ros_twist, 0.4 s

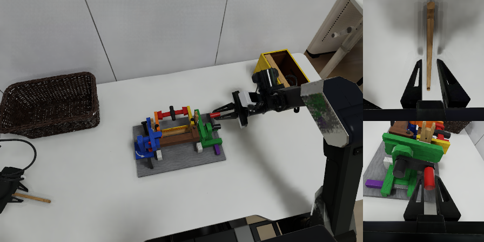R 383 -147 75, 8 96 -25, 97 -2 25, 15. L 276 455 23, 1 -1 -100, 91 -41 2, 22. Camera 43 44 671, 49 -11 -86, -22 -98 0

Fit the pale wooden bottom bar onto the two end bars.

right_twist: {linear: {x: 0.000, y: 0.000, z: 0.000}, angular: {x: 0.00, y: 0.00, z: 0.00}}
right_gripper: {position: 0.000}
left_twist: {linear: {x: 0.003, y: 0.002, z: -0.006}, angular: {x: 0.01, y: 0.00, z: 0.00}}
left_gripper: {position: 0.000}
